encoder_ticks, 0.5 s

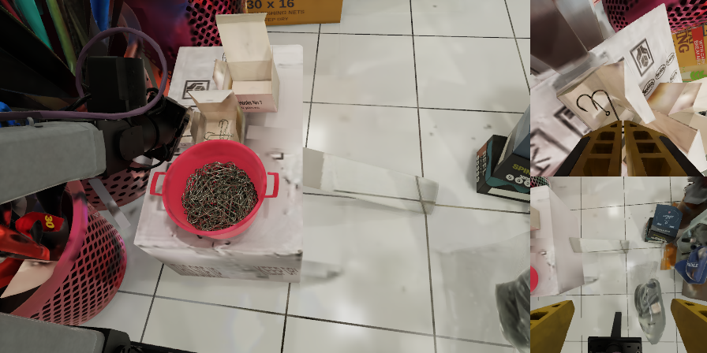R joints -12 77 97 -83 -6 -11, 273 -272 310, 46 1 -89, 1 -100 -1, 94. L joints 4 93 43 2 4 -64, 399 250 64, 67 -1 -74, 68 -39 63, 2. Camera 65 3 547, 45 14 -88, 15 -99 -8
1906,2921,3148,1100,1974,1924,94,2096,3107,2541,2071,2088,1323,2

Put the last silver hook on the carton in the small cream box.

1906,2921,3148,1100,1974,1924,94,2096,3124,2519,2089,2079,1318,17
